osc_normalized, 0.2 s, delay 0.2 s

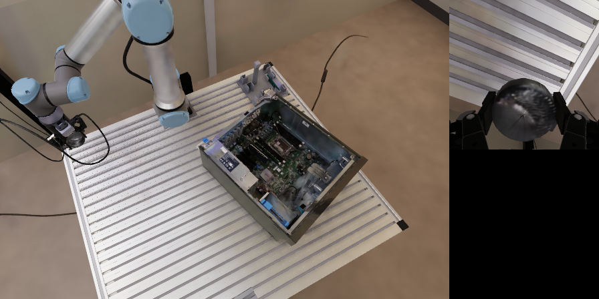R 31 -426 99, 0 0 -100, 37 -93 0, 66. Camera 769 -145 997, -41 22 -89, 48 88 0

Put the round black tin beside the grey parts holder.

[0.032, 0.007, 0.007, 0.000, 0.000, 0.006, 0.41]
